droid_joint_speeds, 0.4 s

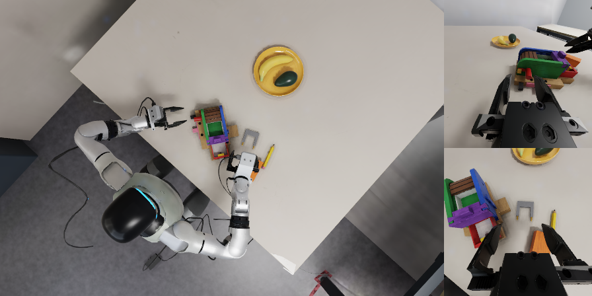R joints -42 -63 47 -12 83 37 -11, 342 -108 85, 62 42 -66, 54 -84 -3, 79. L joints 4 75 -43 -11 -59 -31 -3, 283 162 85, 83 -52 -18, -53 -85 3, 42. Camera 266 -65 1327, 3 3 -100, 71 -70 0

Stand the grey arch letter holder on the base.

[-0.17, 0.38, 0.13, 0.38, -0.06, 0.07, -0.14, 0.03, 0.00, 0.00, -0.01, -0.03, -0.01, 0.01, 0.02, 0.48]
